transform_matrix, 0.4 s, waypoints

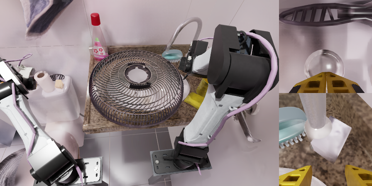R 424 -341 55, 71 -32 -62, -40 -91 1, 40. L 500 523 -142, 43 2 -90, -4 -100 -4, 0. Camera -87 0 553, 58 -11 -81, -11 -99 6
right matrix: 0.571 -0.404 0.715 0.424 -0.240 -0.915 -0.325 -0.341 0.785 0.014 -0.620 0.055; gripper: 0.040
left matrix: 0.904 -0.044 0.425 0.500 -0.058 -0.998 0.019 0.523 0.424 -0.042 -0.905 -0.142; gripper: 0.000

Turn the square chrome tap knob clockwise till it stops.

right matrix: 0.548 -0.388 0.741 0.434 -0.226 -0.922 -0.315 -0.343 0.805 0.005 -0.593 0.066
left matrix: 0.906 -0.062 0.420 0.498 -0.072 -0.997 0.009 0.521 0.418 -0.038 -0.908 -0.153
